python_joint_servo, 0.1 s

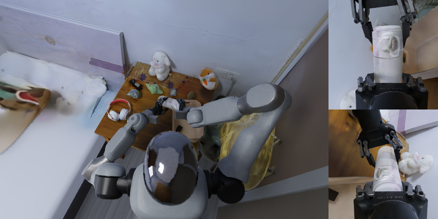R joints -116 -70 61 124 81 -20 27, 506 -46 251, 67 30 -68, 72 -6 69, 65. L joints 56 -58 -2 -115 36 18 39, 547 5 217, 71 -58 -39, -55 -11 -83, 66. Camera -113 9 1271, 50 2 -87, 2 -100 -1
right.servo_j([-2.017, -1.220, 1.065, 2.170, 1.411, -0.355, 0.477])
right.gripper.move(0.065)
left.servo_j([0.973, -1.020, -0.043, -2.001, 0.622, 0.311, 0.675])
left.gripper.move(0.066)

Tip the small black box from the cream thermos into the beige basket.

right.servo_j([-2.039, -1.233, 1.087, 2.176, 1.442, -0.369, 0.541])
right.gripper.move(0.024)
left.servo_j([0.982, -1.026, -0.070, -1.998, 0.581, 0.314, 0.686])
left.gripper.move(0.025)
